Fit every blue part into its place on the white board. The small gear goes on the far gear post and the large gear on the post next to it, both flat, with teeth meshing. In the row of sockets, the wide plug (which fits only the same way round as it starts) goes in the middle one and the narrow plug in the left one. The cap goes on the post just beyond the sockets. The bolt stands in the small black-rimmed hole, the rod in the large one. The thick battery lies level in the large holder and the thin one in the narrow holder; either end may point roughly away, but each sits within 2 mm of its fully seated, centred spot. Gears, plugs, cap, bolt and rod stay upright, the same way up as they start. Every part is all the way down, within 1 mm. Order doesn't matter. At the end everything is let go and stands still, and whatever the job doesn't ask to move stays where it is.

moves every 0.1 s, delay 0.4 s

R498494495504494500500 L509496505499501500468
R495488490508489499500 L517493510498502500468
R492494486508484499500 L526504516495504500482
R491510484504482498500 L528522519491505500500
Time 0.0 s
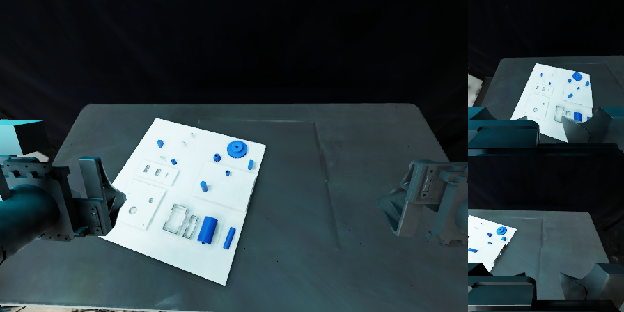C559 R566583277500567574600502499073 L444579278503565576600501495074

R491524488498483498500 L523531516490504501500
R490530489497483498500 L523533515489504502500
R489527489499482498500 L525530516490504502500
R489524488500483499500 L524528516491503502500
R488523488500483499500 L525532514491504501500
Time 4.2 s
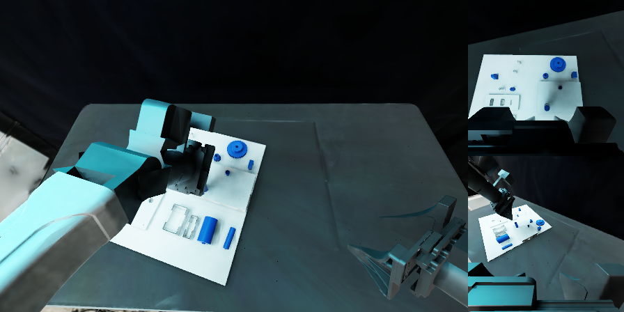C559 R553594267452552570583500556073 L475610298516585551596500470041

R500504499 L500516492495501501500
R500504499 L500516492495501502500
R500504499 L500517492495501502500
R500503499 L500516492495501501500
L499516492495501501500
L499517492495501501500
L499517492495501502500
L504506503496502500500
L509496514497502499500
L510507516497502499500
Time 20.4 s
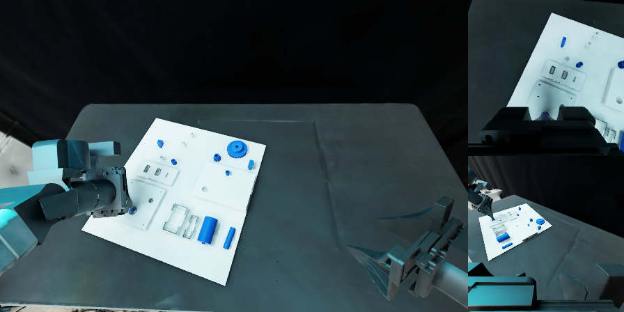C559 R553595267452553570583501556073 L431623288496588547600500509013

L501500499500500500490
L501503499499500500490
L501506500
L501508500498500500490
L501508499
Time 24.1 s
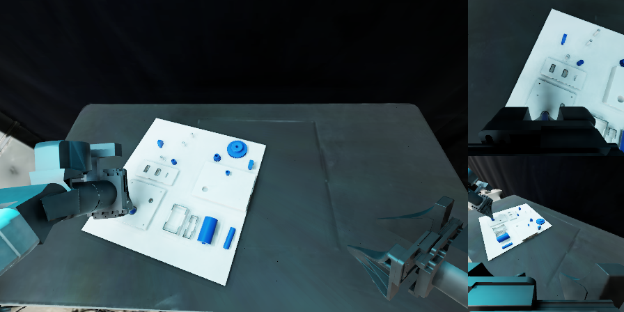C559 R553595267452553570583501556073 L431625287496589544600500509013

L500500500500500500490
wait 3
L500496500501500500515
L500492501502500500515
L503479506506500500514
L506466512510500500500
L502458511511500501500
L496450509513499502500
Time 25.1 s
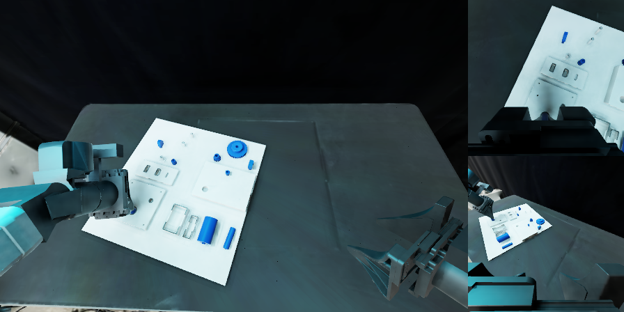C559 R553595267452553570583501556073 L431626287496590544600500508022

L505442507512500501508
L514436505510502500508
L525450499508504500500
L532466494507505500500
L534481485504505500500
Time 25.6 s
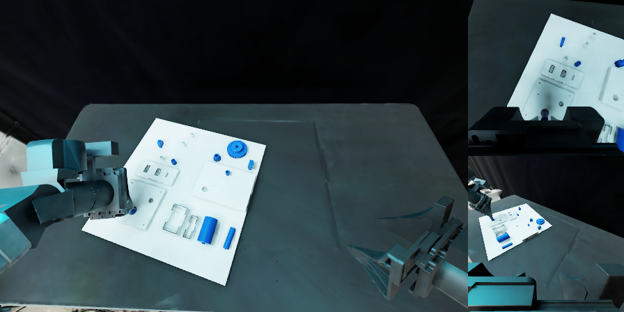C559 R553595267452553570583501556073 L431620286496589546600500508028

L535487481503505500500
L536491478502506500500
L533490481503505500500
L534489482504505500500
L534489482504504500500
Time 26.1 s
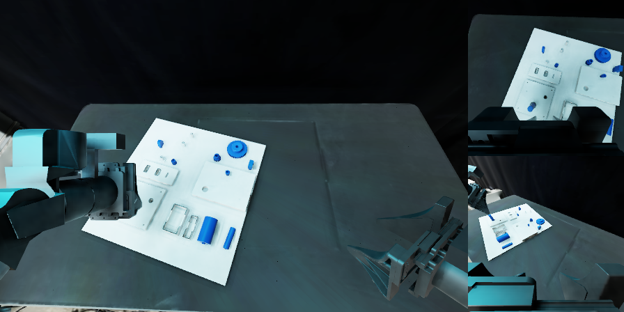C559 R553595267452553570583501556073 L443610283501587549600499498035

L534490482503504500500
L534491483504504500500
L535492484504504499500
L533492486505503499500
L532496487503503499500
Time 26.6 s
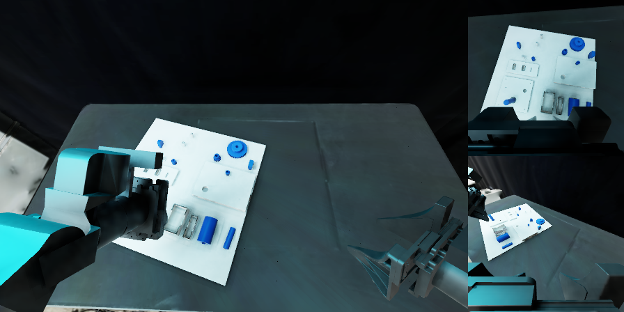C559 R553595267452553570583501556073 L459609275508587549599499485035

L532501486502503500500
L531504486501504500500
L521504491
L517505493501501500500
L515506494501501500500
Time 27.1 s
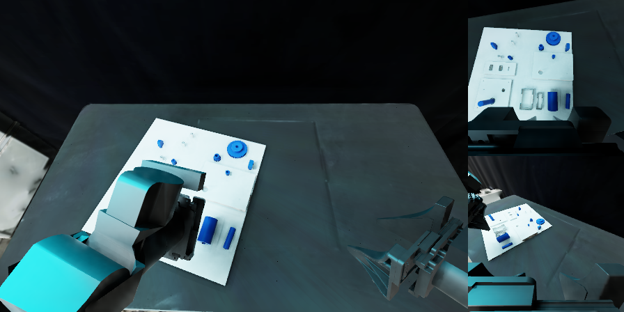C559 R553595267452553570583501556073 L475609269514587548596499473035

L516507493500502500500
L514506494500502500500
L511505496
L507502497
L503504499
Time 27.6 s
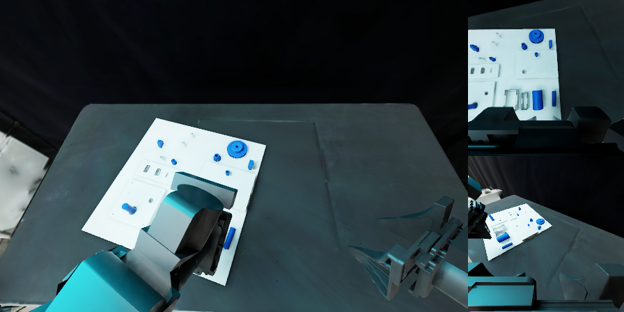C559 R553595267452553570583501556073 L485611264518586547594499466035

L501506500
L500509500
L500509499500499501500
L500509499
L501506500
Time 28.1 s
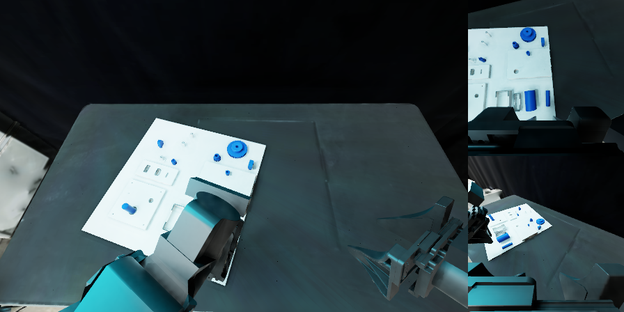C559 R553595267452553570583501556073 L488613263520587546593498463035

L501503500
hold
hold
hold
L509494512503499498500
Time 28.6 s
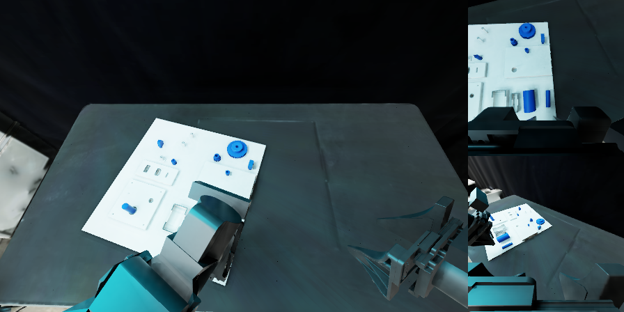C559 R553595267452553570583501556073 L489617262520587545593499463035

L517489522504499497500
L517488523503499497500
L521489526504499496500
L522493527504499496500
L515505518502500498500
L508511508500500499500
L503511502
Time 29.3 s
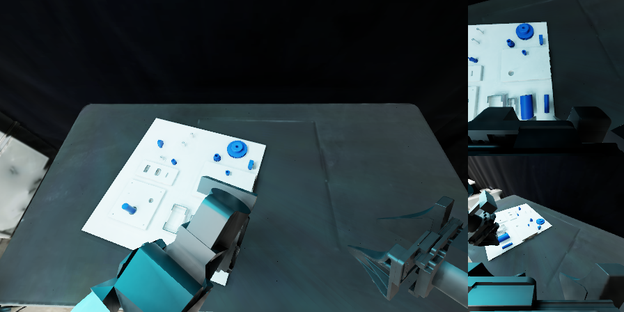C559 R553595267452553570583501556073 L491618266519587545593499463035

L500513498499500500500
L499516495
L500515497
L501512499
L500510499
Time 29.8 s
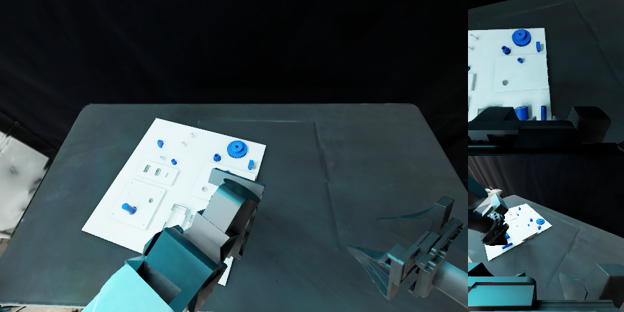C559 R553595267452553570583501556073 L495622271521586546593498463035

L500507498
L500507498
L501507499
L501508499
L500507498
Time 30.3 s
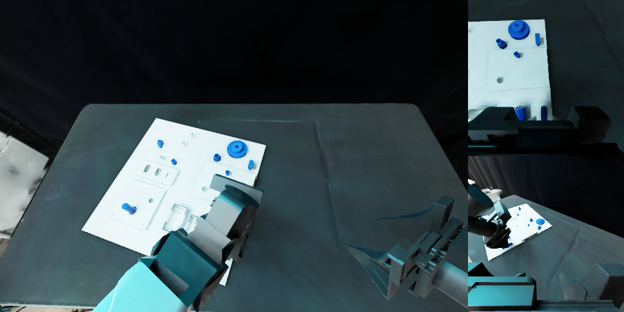C559 R553595267452553570583501556073 L495627270520587545593498463035

L500504498
hold
hold
hold
L501500500499500500465
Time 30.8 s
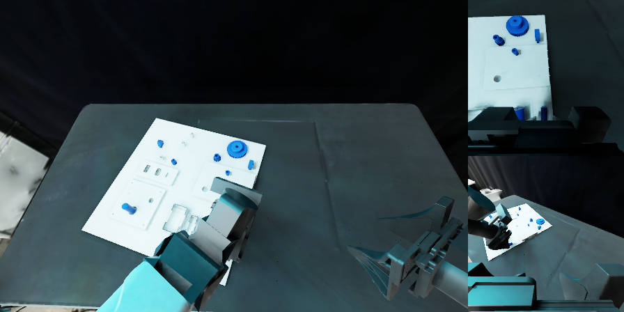C559 R553595267452553570583501556073 L495630270520587545593498463035

L501500500499500500465
L501500500500500499480
L501499500500500499489
L501499500500500499489
L501499500500500500489
hold
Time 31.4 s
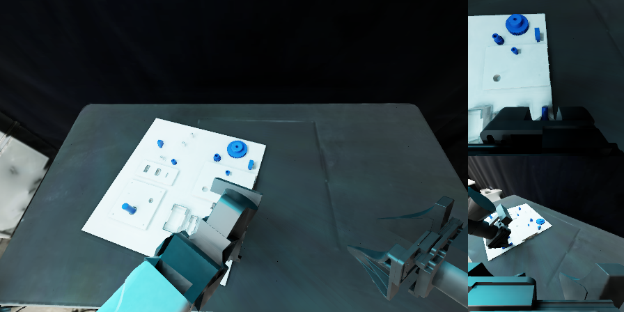C559 R553595267452553570583501556073 L495630270519587545593499463011

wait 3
L504486505503500497490
L508473510506499495490
L507465509506499495490
L505458509507499494490
L495445513508499494490
L483438516508498495490
L474443520507498496490
L467451522507498497490
L470462518506500498490
L469477513505501499490
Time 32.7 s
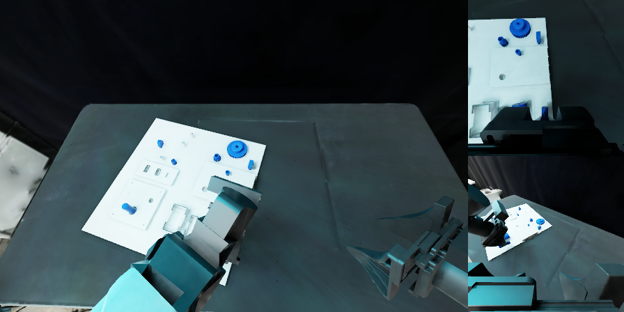C559 R553595267452553570583501556073 L493624269519587545593498464011

L469486512504502499490
L468493509503502499490
L477496505502502500490
L486504501501503500490
L494507500500504499490
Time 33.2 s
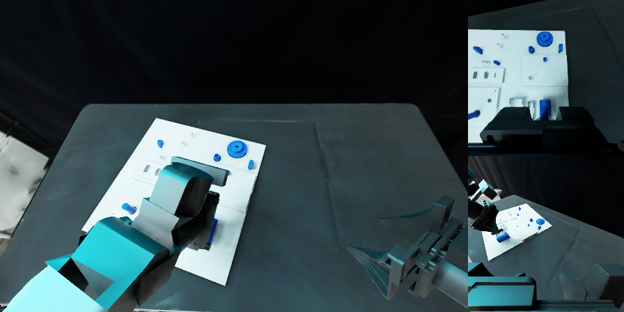C559 R553595267452553570583501556073 L479615274515587547595499470011

L494510499
L494511500499502500490
L495511500
L495510500
L495509500
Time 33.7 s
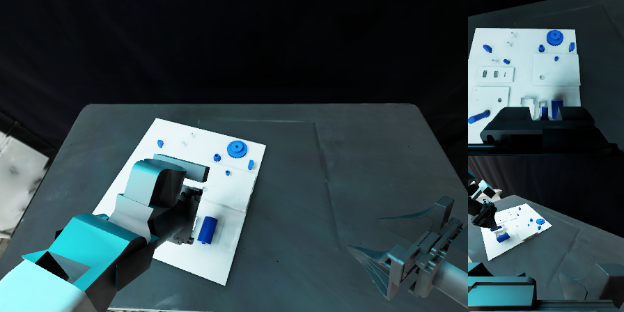C559 R553595267452553570583501556073 L472617276515587547596500471011

L496509501
L496509501
L497510499
L497507499
L497504500
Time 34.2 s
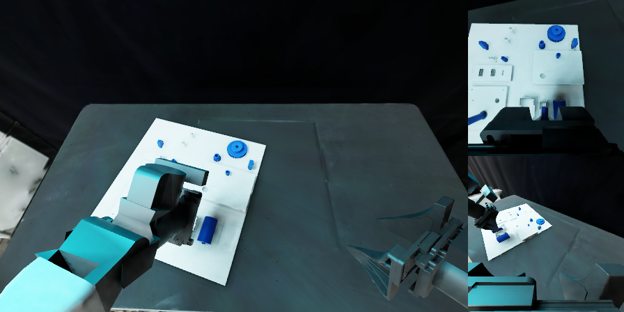C559 R553595267452553570583501556073 L471620276514587547596500470011

L497502501
L497501501
L497501500
L497501500
L497501500
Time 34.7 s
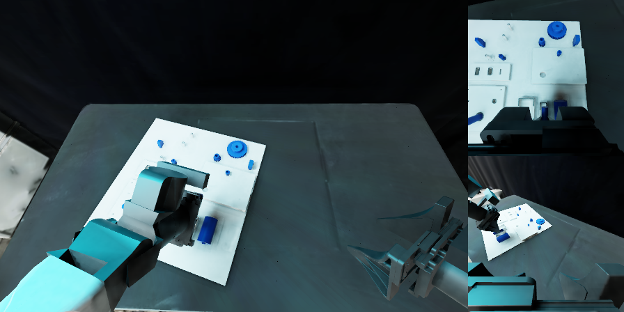C559 R553595267452553570583501556073 L471623276514587547596500470011

L497501501
L497501501
L498501500
hold
hold
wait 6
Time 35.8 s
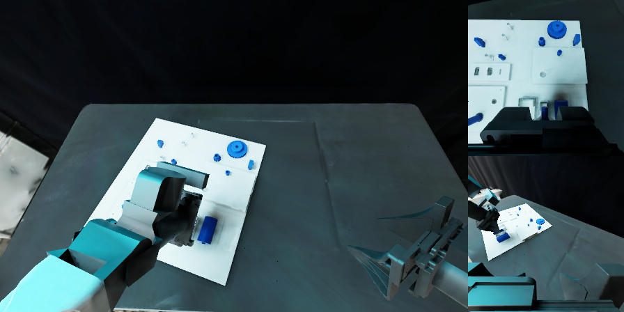C559 R553595267452553570583501556073 L471623276515587546595500470011

hold
L498500503500500501490
L497502506501501503490
L498502506501501503490
L498503505
L499504504500500502490
L499505502499500502490
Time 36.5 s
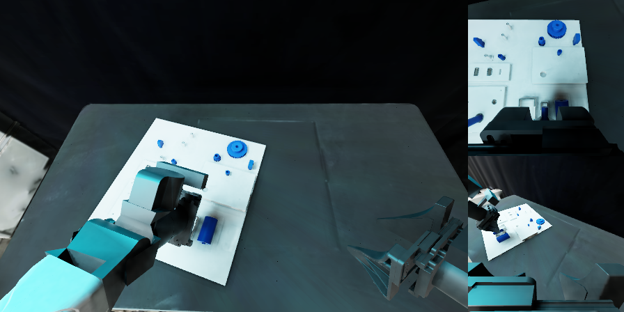C559 R553595267452553570583501556073 L470624276515587546595500469011

L498508500498500502490
L498507501498500502490
L498507500498499502490
L498508500498499502490
L498508499497499502490
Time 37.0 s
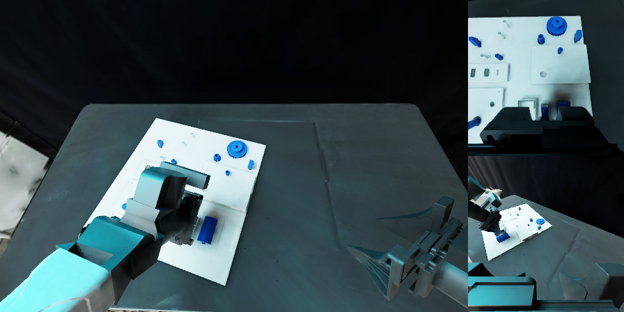C559 R553595267452553570583501556073 L470626276515588545595501467011

L498509499497499502490
L497509498497499503490
L500500500500500500490
hold
hold
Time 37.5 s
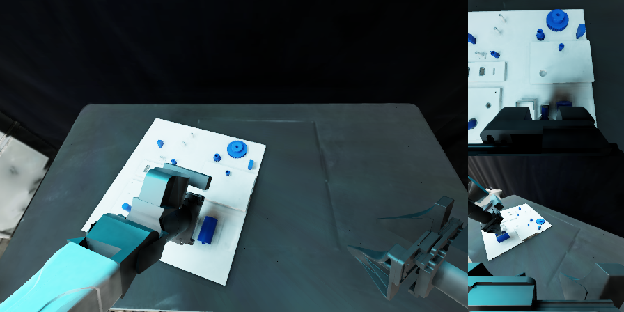C559 R553595267452553570583501556073 L470628276514589543594501467011

hold
L499499500500500500515
L499498501501500500515
L503485506504499499537
L507473510508499499520
L505465510510499498511
L496458512512498499500
L504450500511496499500
L511448488509494499500
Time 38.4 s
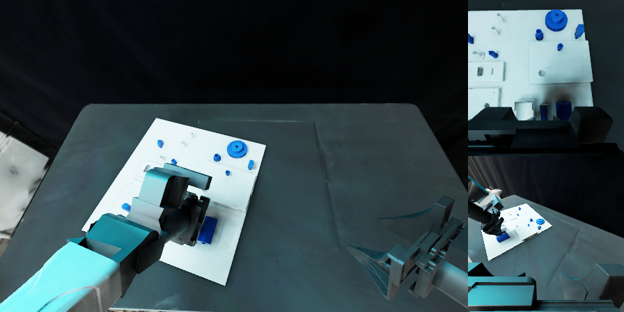C559 R553595267452553570583501556073 L471628276516589542594499466044

L513461484506493499500
L514472487505493498500
L508483489503493499500
L504490489501493500500
L503492489501494500500
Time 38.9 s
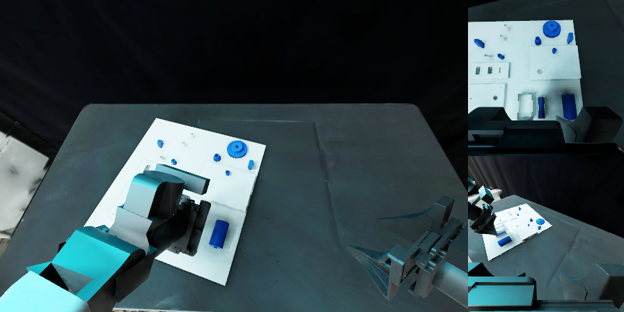C559 R553595267452553570583501556073 L472619271516587546594500466049

L502493490501495500500
L500497493502496500500
L500499496502496500500
L500501497502497500500
L501501499503497500500
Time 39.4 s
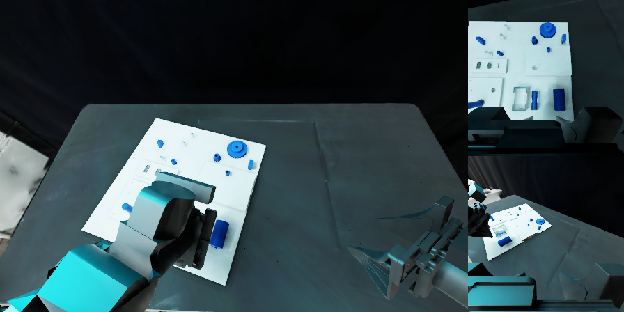C559 R553595267452553570583501556073 L475616266515587546595499470049

L502501499503498500500
L501499499502498500500
L501496500502498500500
L501495501503497500500
L501494501503497500500
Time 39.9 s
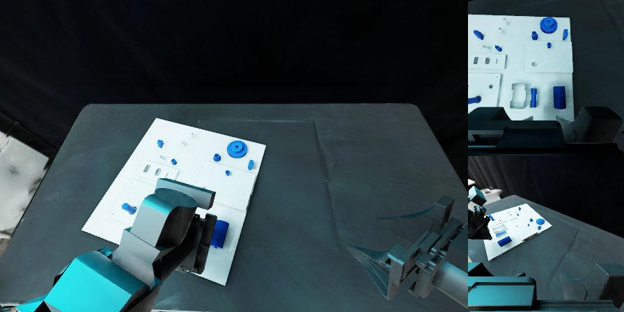C559 R553595267452553570583501556073 L475619265514588546596499471049

L501495500502498500500
L501494500502498500500
L501494500502498500500
L501494500502498500500
L501494500502498500500
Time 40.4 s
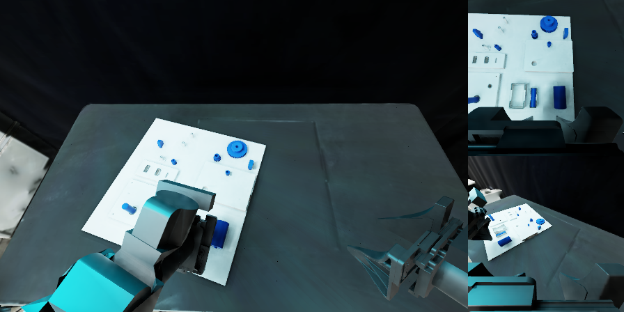C559 R553595267452553570583501556073 L475619265514588546596499472049

L501494500502498500500
L501494500
L501495501
L500496501
L500497501
L500497501
L500497500
L500497500
L501497500
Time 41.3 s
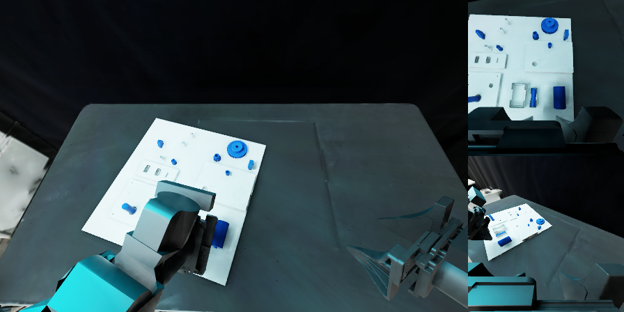C559 R553595267452553570583501556073 L476619264513587547596500473049

L501497500
L500498500
L500498501
L500497501
L500498500
L500498501
L500498501
L508480501504499498510
L516463502508498497510
L519470502506499497505
L517482506505499497500
L509499503500499500500
L507505500
L506508500497499501500
L505509500497499501500
L503510501
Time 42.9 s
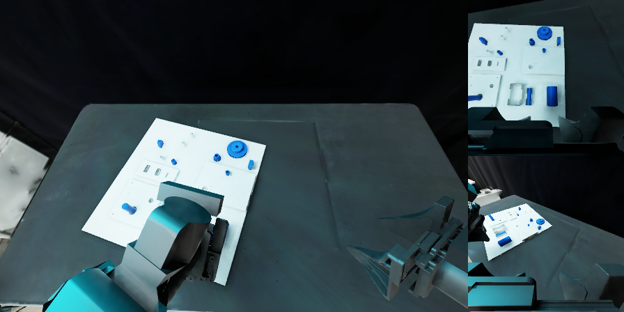C559 R553595267452553570583501556073 L480613263514586550596500473059

L503510502
L502512502
L501514501
L500514498498500502500
L499512498498500502500
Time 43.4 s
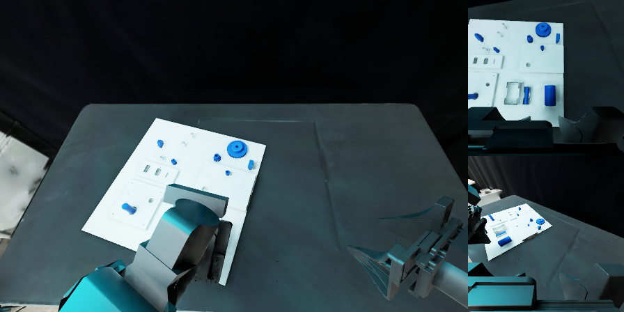C559 R553595267452553570583501556073 L481615262514586548596499473059

L500509499
L500508500
L500508500
L500508500
L500508500
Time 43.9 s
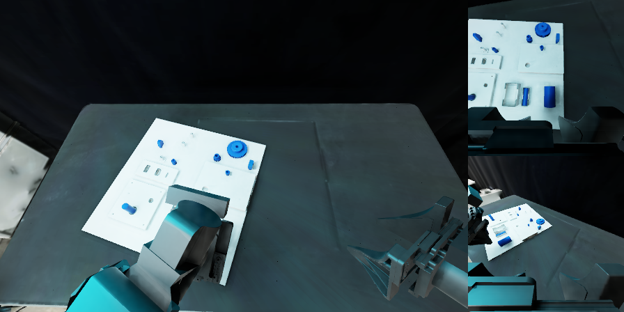C559 R553595267452553570583501556073 L482616262514586549596499473059

L500508500
L500508500
L500507499
L500505499
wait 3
L507495512501500499500
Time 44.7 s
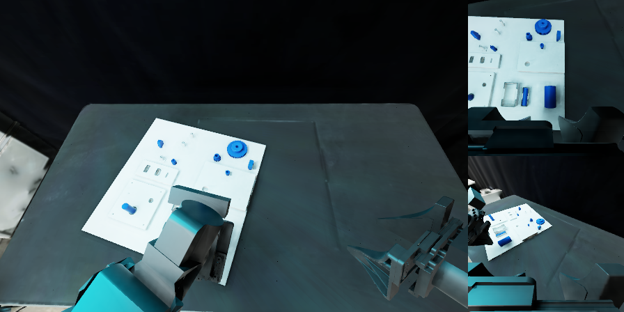C559 R553595267452553570583501556073 L482618262513587548596500474059

L515490524503500498500
L515486525504500497500
L519482531506500496500
L520485533505500497500
L517488528504500498500
L509498516502500499500
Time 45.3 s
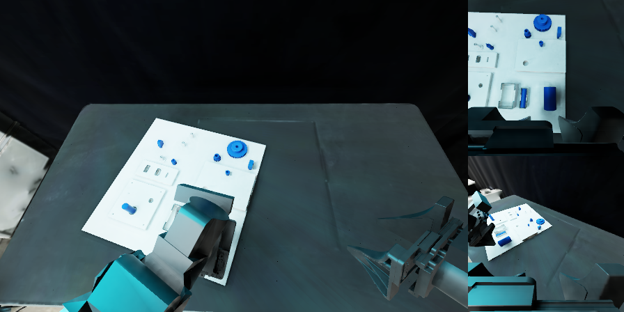C559 R553595267452553570583501556073 L483620264512588546596501474059

L504503509501500499500
L503507506501500500500
L501510503
L499511501
L498512499
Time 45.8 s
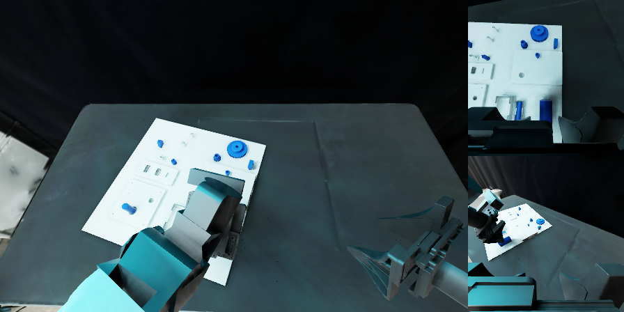C559 R553595267452553570583501556073 L487620271513587548596500474059

L499511499
L499509499
L499509500
L499509500
L499509500
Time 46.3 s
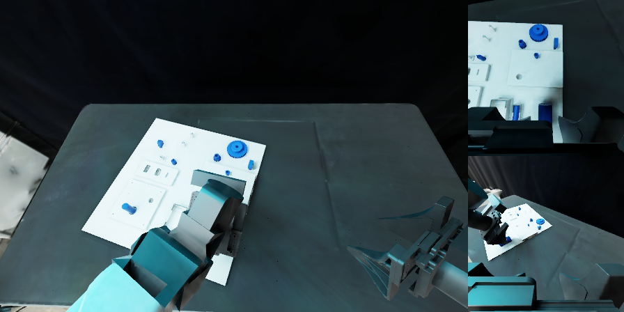C559 R553595267452553570583501556073 L488624272513586549596500474059

L499506499
L499503500
hold
hold
L500500500499500500460
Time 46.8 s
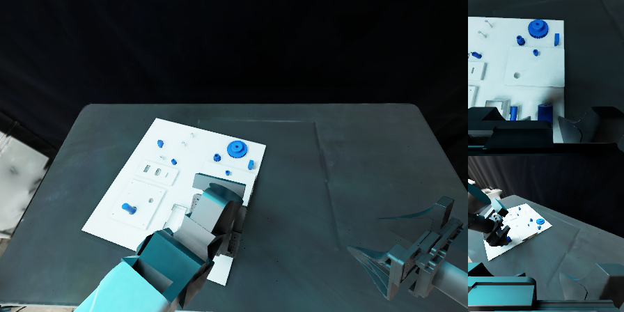C559 R553595267452553570583501556073 L488627272513586549596500474059

L500501500499500500460
L500500501499500500460
L500499501499500500470
L500499501499500500470
L501499501499500500470
